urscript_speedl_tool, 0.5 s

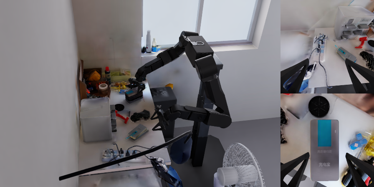R -44 1257 1885, -35 91 -23, -58 -2 82, 99. L 81 1108 1285, -82 56 -5, -7 -1 100, 99. Camera 1337, 0 56 83, 100 0 0

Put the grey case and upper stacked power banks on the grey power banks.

speedl(in_tool([-0.001, 0.001, 0.030, 0.00, 0.00, 0.00]), a=5) # right
rq_move(1) # right
speedl(in_tool([0.000, 0.000, 0.000, 0.00, 0.00, 0.00]), a=5) # left
rq_move(2) # left
